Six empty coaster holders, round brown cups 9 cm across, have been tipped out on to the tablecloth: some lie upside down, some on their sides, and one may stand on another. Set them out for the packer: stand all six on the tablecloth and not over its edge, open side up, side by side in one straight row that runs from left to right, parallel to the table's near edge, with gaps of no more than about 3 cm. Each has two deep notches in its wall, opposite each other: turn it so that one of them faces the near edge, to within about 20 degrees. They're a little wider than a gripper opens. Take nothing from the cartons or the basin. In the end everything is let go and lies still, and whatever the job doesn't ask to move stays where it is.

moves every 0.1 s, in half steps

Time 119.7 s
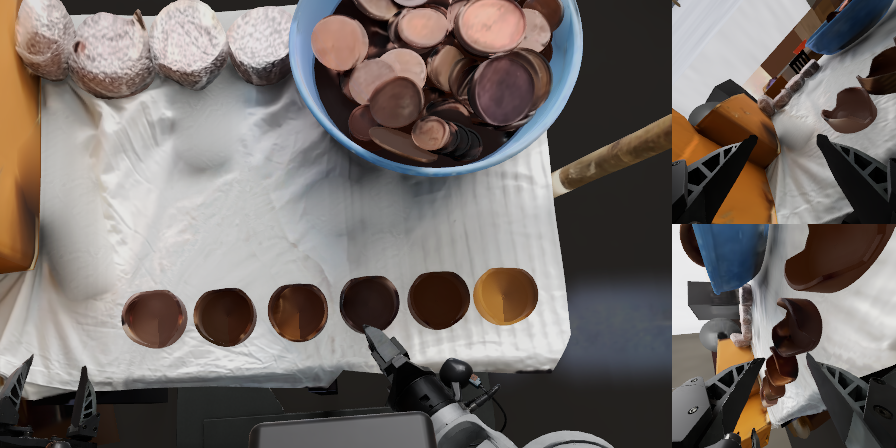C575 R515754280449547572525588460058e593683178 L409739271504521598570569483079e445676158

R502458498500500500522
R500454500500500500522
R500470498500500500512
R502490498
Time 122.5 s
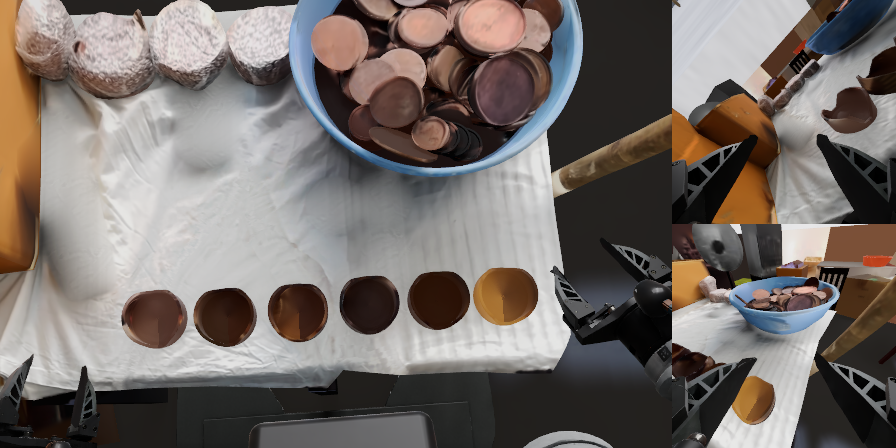C575 R585725302462550578590501543079e587683174 L409739271504521598570569483079e445676158

R519498498499502494500e496502499
R504498499
R502498500
hold
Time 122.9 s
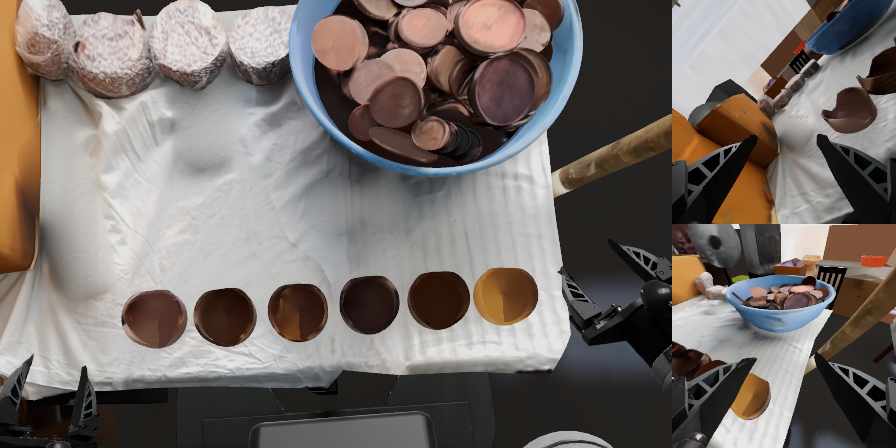C575 R586725302463550578591500542079e587683174 L409739271504521598570569483079e445676158

hold
hold
hold
hold
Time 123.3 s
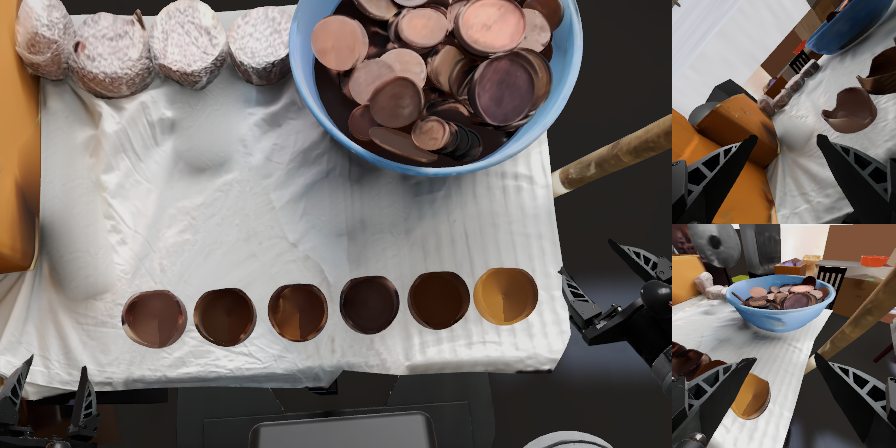C575 R586725302464550578591500542079e587683174 L409739271504521598570569483079e445676158

hold
hold
hold
hold
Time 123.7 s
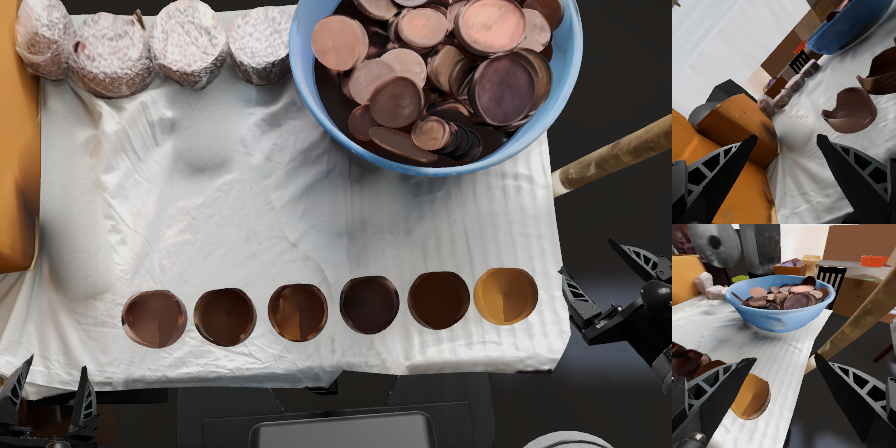C575 R586725302464550578591500542079e587683174 L409739271504521598570569483079e445676158

hold
hold
hold
hold
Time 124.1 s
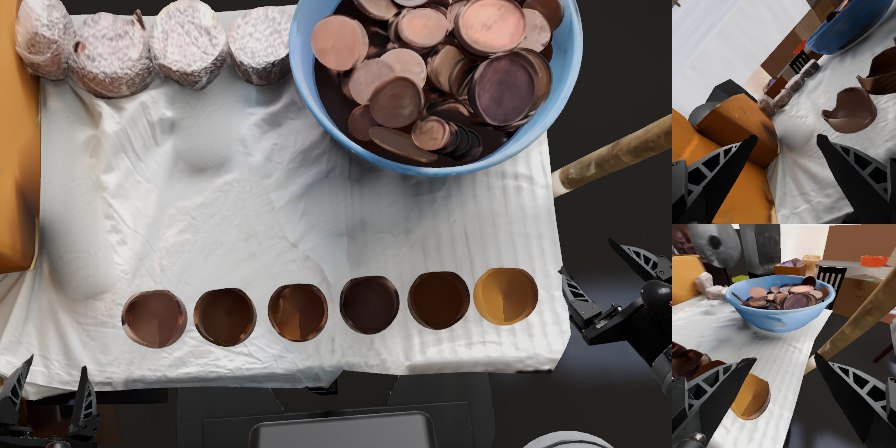C575 R586725302464550578591500542079e587683174 L409739271504521598570569483079e445676158

done
